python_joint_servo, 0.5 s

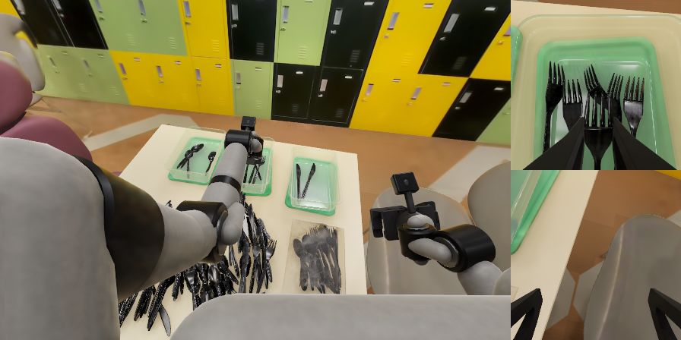R joints 36 41 16 -149 34 56 19, 424 -281 114, 74 -14 -66, 1 -97 22, 89. L joints -20 -14 -1 -62 -6 45 0, 689 84 61, 64 -8 -76, -13 -99 0, 22. Torso joints 649. Base. Camera 64 62 638, 70 0 -72, 1 -100 1
right.servo_j([0.631, 0.718, 0.274, -2.608, 0.594, 0.980, 0.336])
right.gripper.move(0.089)
left.servo_j([-0.342, -0.236, -0.014, -1.089, -0.097, 0.778, 0.004])
left.gripper.move(0.022)
torso.move(0.649)
base.move(0.000, 0.000, 0.000)

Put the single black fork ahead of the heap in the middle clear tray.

left.servo_j([-0.350, -0.242, -0.005, -1.058, -0.105, 0.756, 0.001])
left.gripper.move(0.017)
